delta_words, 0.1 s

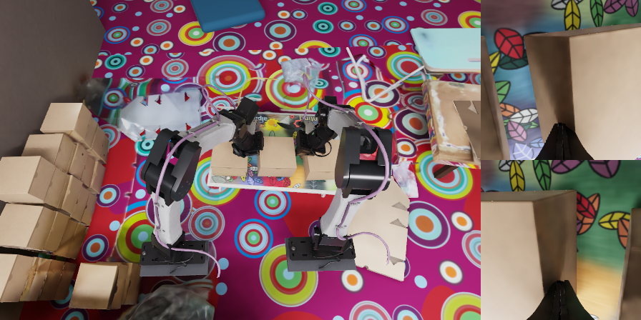R 184 850 465, -42 91 3, 91 42 -3, 0. L 45 840 461, 43 90 7, 90 -43 -7, 0. Camera 919, -2 89 46, 100 2 0

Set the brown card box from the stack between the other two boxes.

R left 6 down 1 near 7 tipleft 3 L right 7 down 8 away 5 tipaway 1 cw 1 tipright 1
